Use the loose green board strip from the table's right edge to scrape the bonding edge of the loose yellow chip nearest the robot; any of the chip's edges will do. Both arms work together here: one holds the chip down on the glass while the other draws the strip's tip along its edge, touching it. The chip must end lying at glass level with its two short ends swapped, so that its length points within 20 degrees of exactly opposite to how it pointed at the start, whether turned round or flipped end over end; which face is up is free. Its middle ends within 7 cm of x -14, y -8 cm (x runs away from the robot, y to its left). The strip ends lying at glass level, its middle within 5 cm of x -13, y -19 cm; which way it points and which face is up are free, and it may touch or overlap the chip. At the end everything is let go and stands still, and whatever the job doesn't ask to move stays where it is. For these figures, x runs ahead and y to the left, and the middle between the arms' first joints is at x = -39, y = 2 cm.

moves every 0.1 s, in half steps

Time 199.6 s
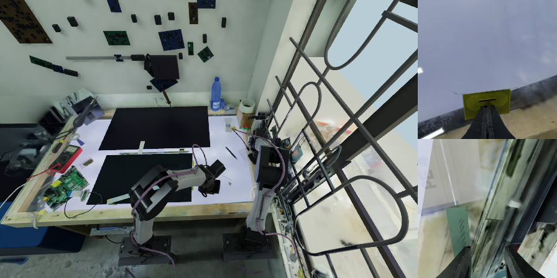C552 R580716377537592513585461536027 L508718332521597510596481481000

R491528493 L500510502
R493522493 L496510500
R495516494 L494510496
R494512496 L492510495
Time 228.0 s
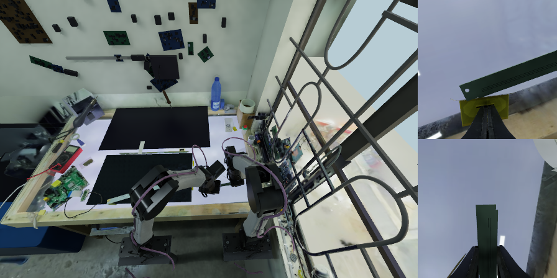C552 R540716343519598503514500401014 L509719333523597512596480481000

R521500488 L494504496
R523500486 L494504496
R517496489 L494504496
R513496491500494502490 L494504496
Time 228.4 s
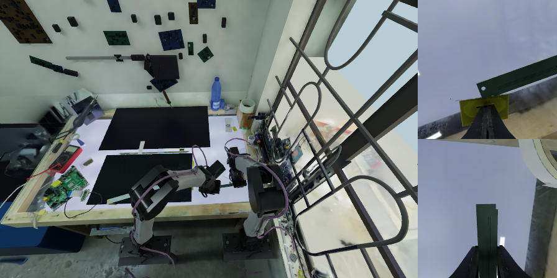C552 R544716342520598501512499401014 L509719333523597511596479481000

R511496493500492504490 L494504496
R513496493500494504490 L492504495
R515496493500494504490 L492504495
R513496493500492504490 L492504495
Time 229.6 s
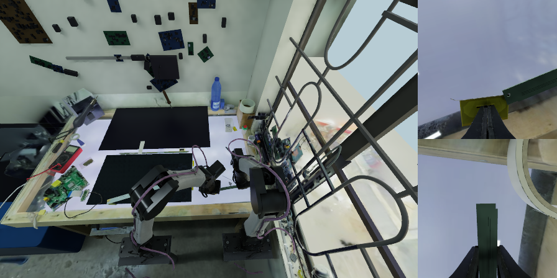C552 R549717339522598500516496401014 L509719332523597511596479481000

R490494505505502508490 L492504497
R489494515509504507490 L492504499
R489496517509504507490 L494502500
R491500515507504507490 L494502500
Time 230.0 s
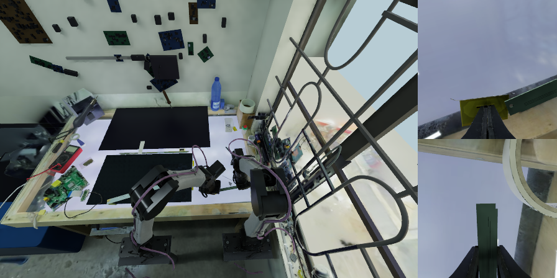C552 R548716339520598500517496402014 L509719332523597511596479481000

R493502513506504504490 L496502500
R495502514506504502490 L494502500
R497500510 L496502500
R499500508 L494502500
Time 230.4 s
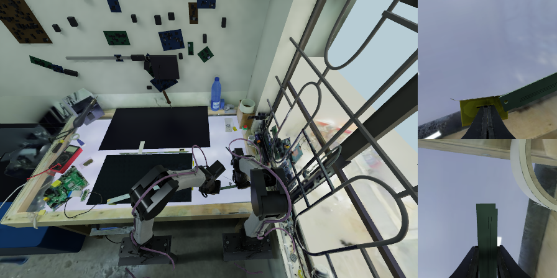C552 R547716340519598502517499401014 L509719332523597511596479481000

L494502500
L494502500
L494502500
L494502500
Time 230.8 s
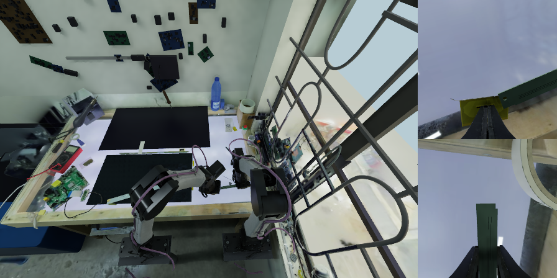C552 R547716341519598502516500401014 L509719332523597511596479481000

R500494500498492502490 L494502500
R502486502498484502490 L494502500
R501476506498470504490 L494502500
R503468508496460506490 L494502500
R507474513495452508490 L494502500
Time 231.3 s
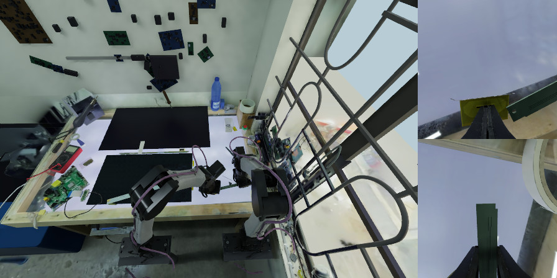C552 R548714342516599504526500403014 L509719332523597511596479481000

R509486517495446510490 L496502500
R505504510493446507490 L494502500
R501514508495448508490 L494502500
R497520508496454506490 L494502500
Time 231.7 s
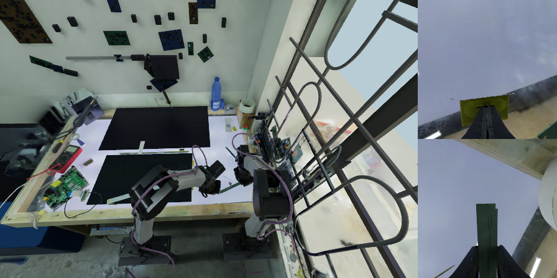C552 R549713344512599506546500411014 L509719332523597511596479481000

R498524506496460506490 L494502500
R498528500496464506490 L494502500
R498524498496472506490 L494502500
R499524494496480504490 L494502500
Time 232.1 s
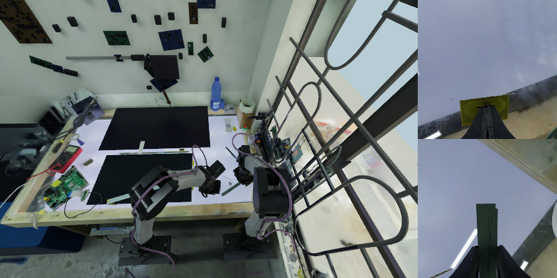C552 R549715345509599507557500418014 L509719332523597511596479481000

R497524494496486502490 L494502500
R497522492496490502490 L494502500
R497518492496492502490 L494502500
R499514492496494502490 L496502500
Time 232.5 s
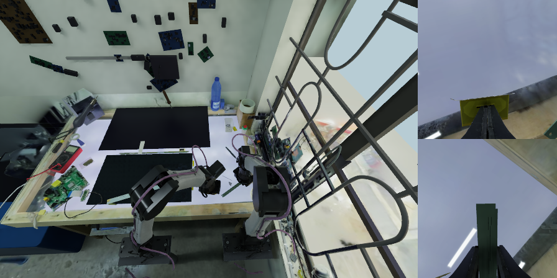C552 R549717346508599507559500420014 L509719332523597511596479481000

R499512492496494502490 L494502500
R499512490496494502490 L494502500
R499510490 L494502501
R499506494 L494502500
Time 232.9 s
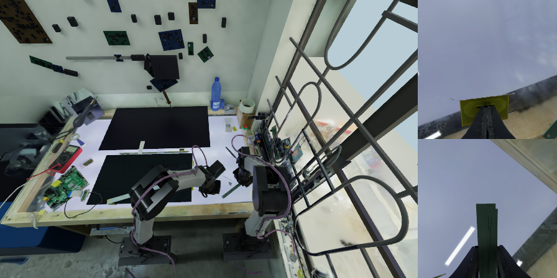C552 R549718345508600506561500421014 L509719332523597511596479481000

L494502500
L496502500
L494502500
L494502500
R502500500502502500514 L494502500
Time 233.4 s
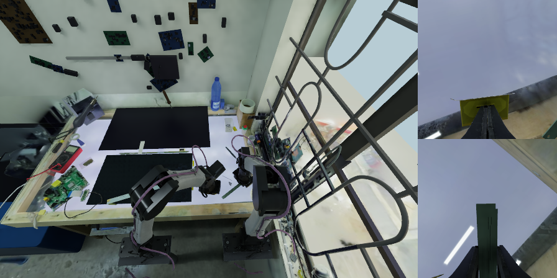C552 R549718344507600505562499421015 L509719332523597511596479481000

R502498500502502500513 L494502500
R500500500500502500511 L494502500
L494502500
L494502500
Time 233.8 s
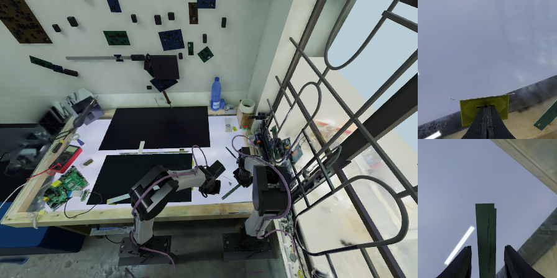C552 R549719345507600505562500421026 L509719332523597511596479481000

L496502500
L496502500
L494502500
R504464500 L494502501
R510430501 L494502501
R522398504 L498498500
R532382505 L500492500500500500500
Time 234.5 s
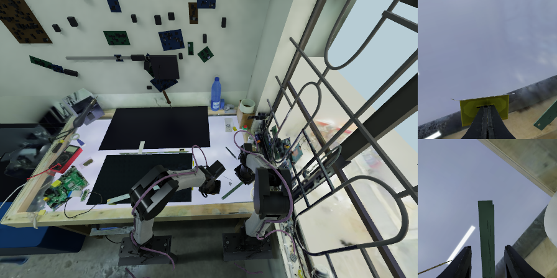C552 R551710346508600506560500420026 L509719332523597511596479481000

R525416494 L500482500
R511456483494494500500 L498472500
R502486478492494499500 L500472500498478504500
R499490486496494500500 L500472502495458508500
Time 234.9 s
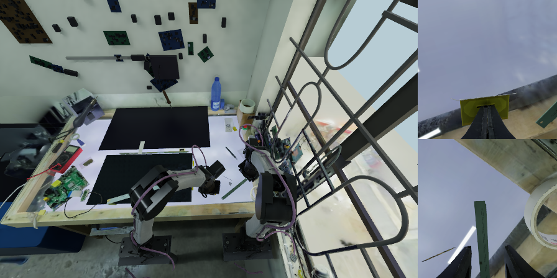C552 R553703345508600505560500420026 L508719331520597509597481486000

R500490494 L503470510493424509500
R500490498 L511470515493400511500
R500490500 L514472521489378511500
R500492502 L510474519487364511500
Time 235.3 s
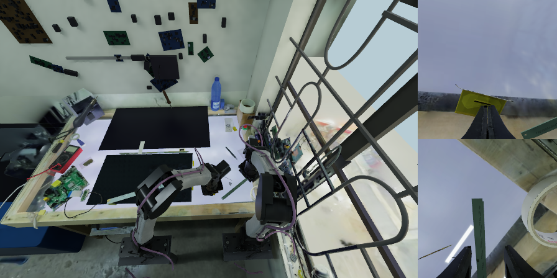C552 R553702345508600505561499421026 L509717332508599509595489531000

R500494502 L505474514483360509500
R500496504 L501476508481362506500
L500478504482380504500
L500480504484394501500
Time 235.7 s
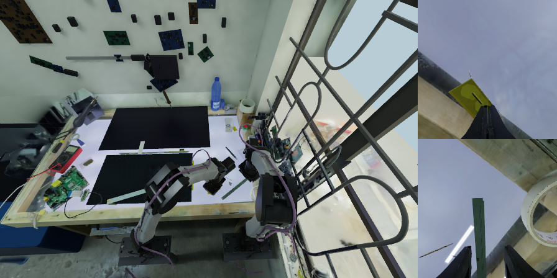C552 R553702345508600505561499421026 L509716333499600503560498580000

L502480502488428499500
L502482502494456498500
L508482503496476496500
L510482505498486496500
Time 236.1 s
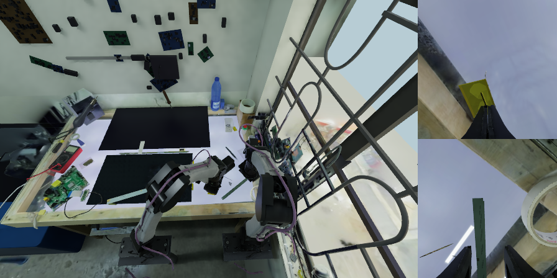C552 R553702345508600505561500421026 L508716333497600499540502591000

L511482507500492496500
L511482509500494496500
L511486507
L506492504
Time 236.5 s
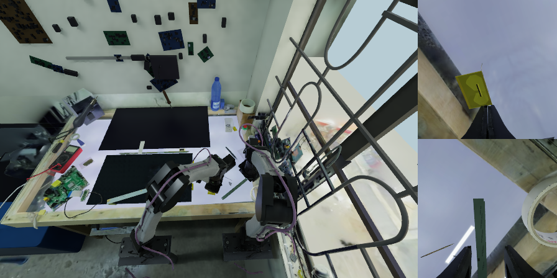C552 R553702345508600506561500421026 L509714334499600499538501593000

hold
hold
hold
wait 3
L492508495500502498540
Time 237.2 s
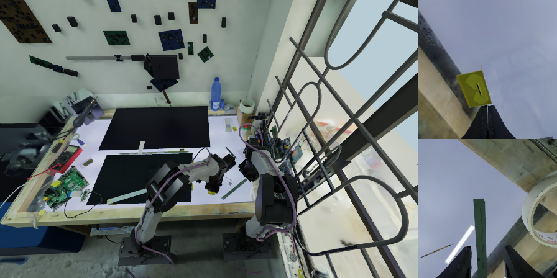C552 R553702345508600506561500421026 L509714334499600499537502593007

L487516491500502498540
L487516491500502498533
L487514491502502498508
L494508498504502496500
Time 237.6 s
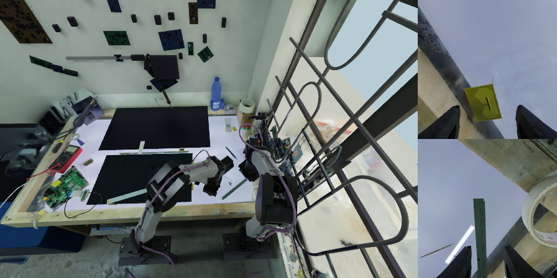C552 R553702345508600506561500421026 L507718332497600497537504593046

L494508496504502496500
L496504498504502494500
L498504500504502494500
L502504502504502494500
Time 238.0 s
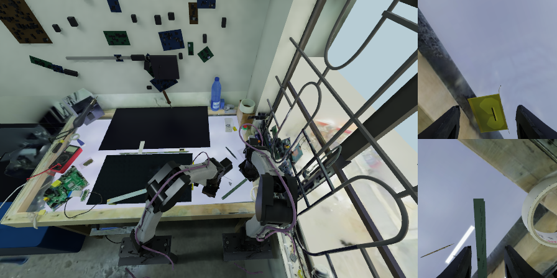C552 R553702345508600506561500421026 L506719331497600497537504593046

L502506502504502494500
L502510502504502494500
L502510502504502496500
L502510502504502496500
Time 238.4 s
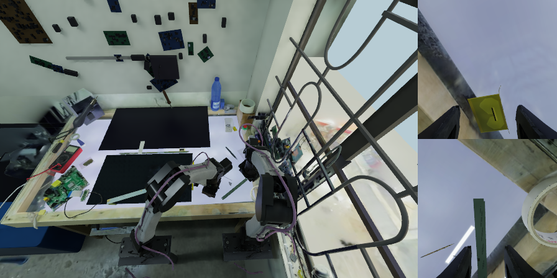C552 R553702345508600506561500421026 L506720331498600497537503593046

L502508502
L502508502
L502508502
L502508502
L502508502
L502508502
L500506502504502496495
L500502500504502496495
L498502500504502496492
L498502496502502498492
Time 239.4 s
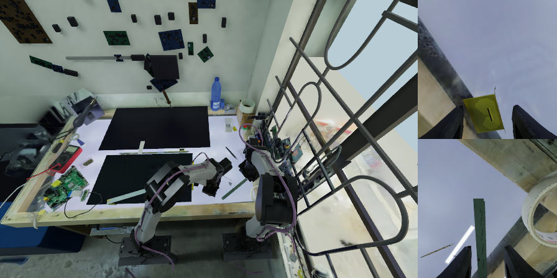C552 R553702345508600506561500421026 L506720332499600499536501593038

L496500496500502500492
L497500492500502500492
L495500490498502500492
L495500490498502502492
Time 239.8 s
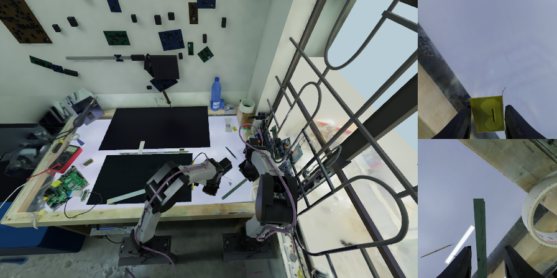C552 R553702345508600506561500421026 L507720333500600500536500593026

L495490490498502502492
L495482492498502502492
L493478493498516502495
L495476494498530502495
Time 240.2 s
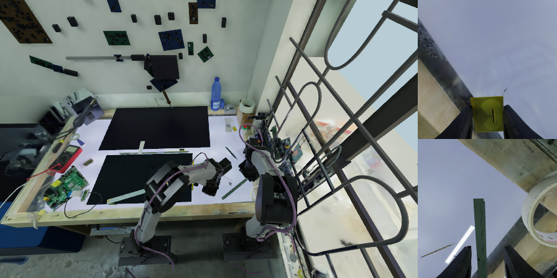C552 R553702345508600506561500421026 L506720332499600499539502592024

L498474496500552500506
L502472500502570498500
L504472504502588496500
L505472506502602496500
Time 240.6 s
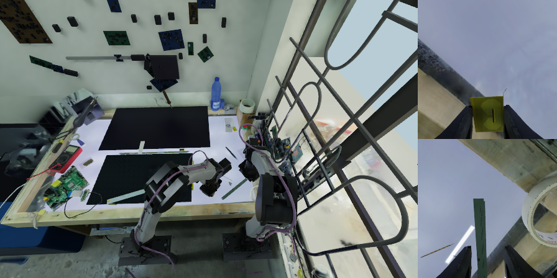C552 R553702345508600506561500421026 L505719331497600497566504575024

L507474507502616494500
L509474509504626494500
L511474509505634492500
L511474511505640492500
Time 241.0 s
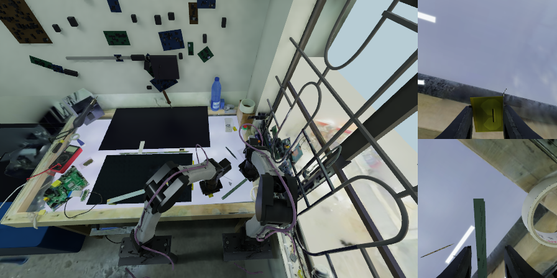C552 R553702345508600506561500421026 L504719330497600496594504533024

L511474511505644492500
L511476511504648494500
L513476511505648492500
L513476511505648492500
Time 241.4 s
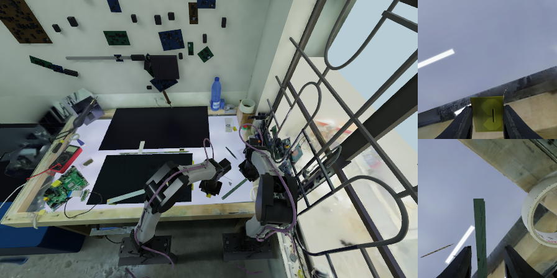C552 R553702345508600506561500421026 L504719330497600496591501458024

L513478513505646492500
L513478513505644492500
L513480515505636492500
L515480515505630492500
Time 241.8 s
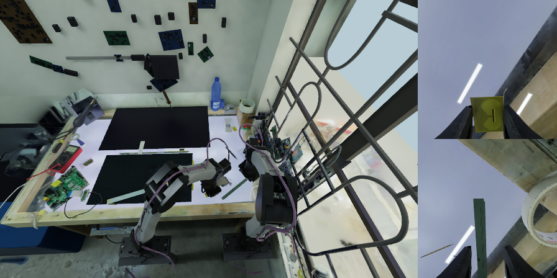C552 R553702345508600506561500421026 L504719330497600496545498411024

L515482515507618493500
L515484513507608493500
L515484515507590493500
L515486515507574493500
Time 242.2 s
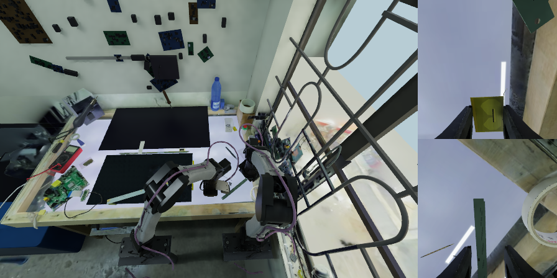C552 R553702345508600506561500421026 L503719330496600496497496400024

L515488515507550493500
L515490515507530493500
L515492515507516493500
L515494513506510495500
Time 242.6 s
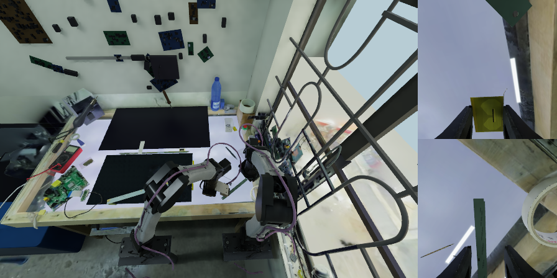C552 R553702345508600506561500421026 L504719330497600497482496402024

L513494511506506495500
L513492511506504495500
L511492511506502495500
L513492513506502495500
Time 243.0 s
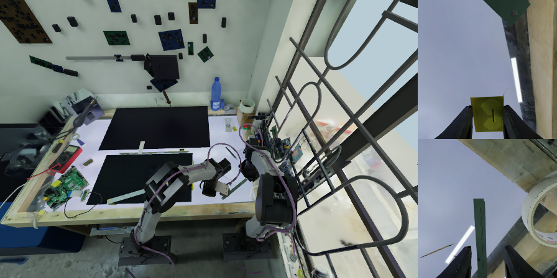C552 R553702345508600506561500421026 L504720330497600497480496402024

L513490513506502495500
L513490513506500495500
L511492511504500496500
L509490509
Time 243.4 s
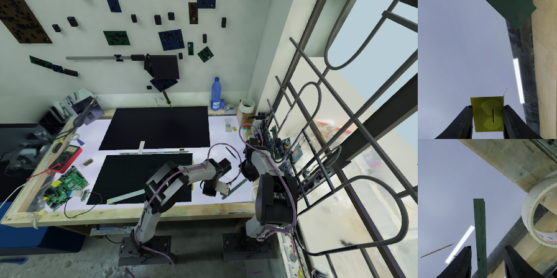C552 R553702345508600506561500421026 L504720331498600498480498402024

L507492507
L507492507
L504494504
L502496502
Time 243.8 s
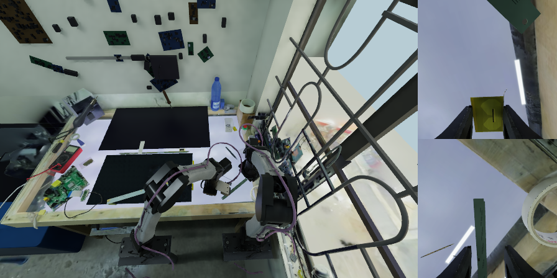C552 R553702345508600506561500421026 L505719332499600499480499402024

hold
hold
hold
L500498498500500500516
L500498498500500500516
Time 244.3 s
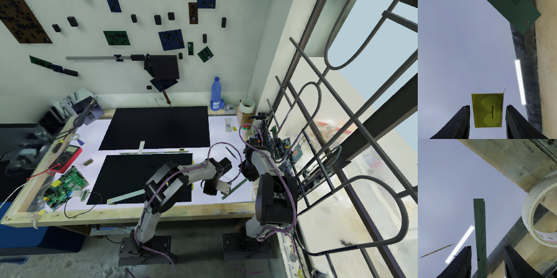C552 R553702345508600506561500421026 L505719332499600499480499402034

L498498498500500500511
hold
hold
hold
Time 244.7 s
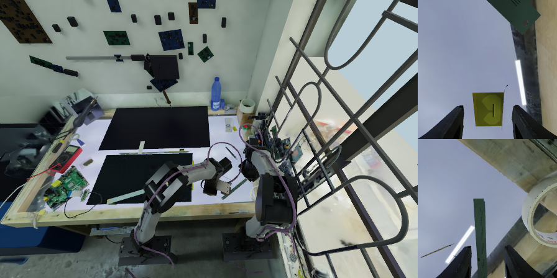C552 R553702345508600506561500421026 L505718332499600500480499402039

hold
L498502498
L498488498
L498472498
L498444500
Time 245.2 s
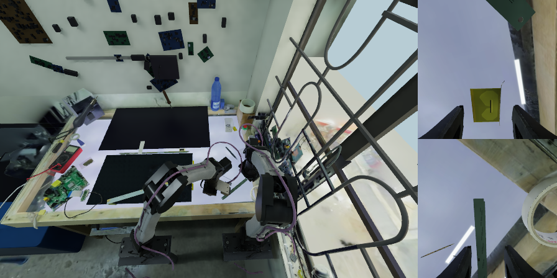C552 R553702345508600506561500421026 L505716332498600499480499402039

L502418502
L500416500
L496424496
L491458491496500504500
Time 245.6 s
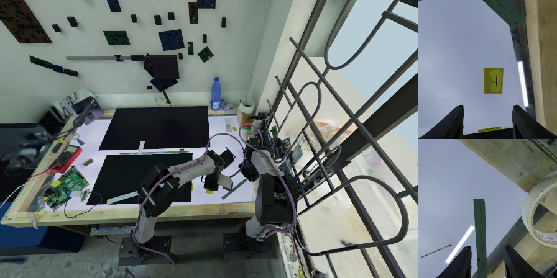C552 R553702345508600506561500421026 L507703333501600501480502402039

L489484491496500506500
L491500491496500506500
L494502496
hold
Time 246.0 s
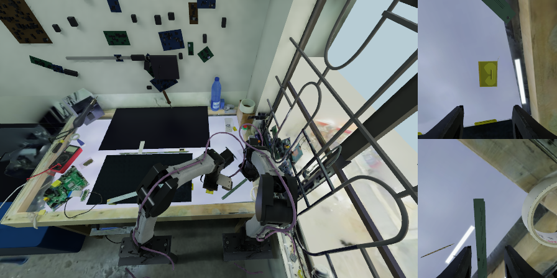C552 R553702345508600506561500421026 L505702332499600500480500402039

hold
hold
hold
hold
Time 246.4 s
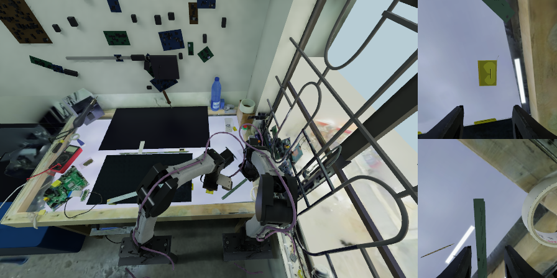C552 R553702345508600506561500421026 L505702332499600500480500402039

hold
hold
L500504500
L500504498
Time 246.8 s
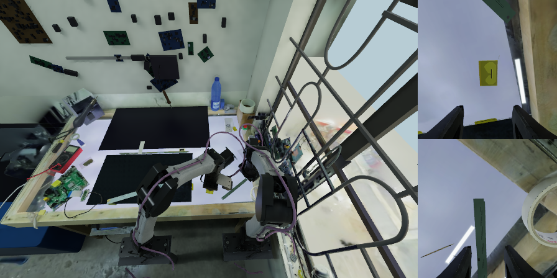C552 R553702345508600506561500421027 L505702332499600500480500402039

L500504500
L500504500
L500504500
L500504498
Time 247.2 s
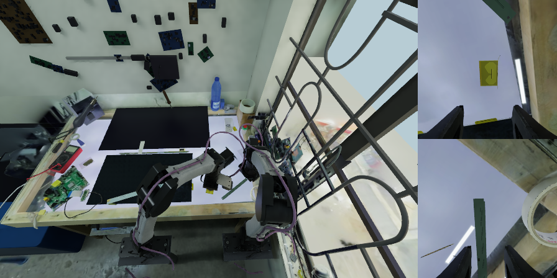C552 R553702345508600506561500421027 L505702332499600500480500402039

L498504498
L498504498
L498504498
L498504498
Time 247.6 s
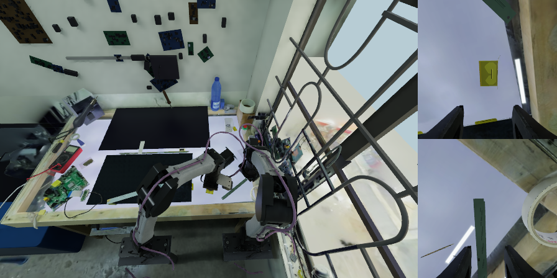C552 R553702345508600506561500421027 L505702332499600500480500402039

done
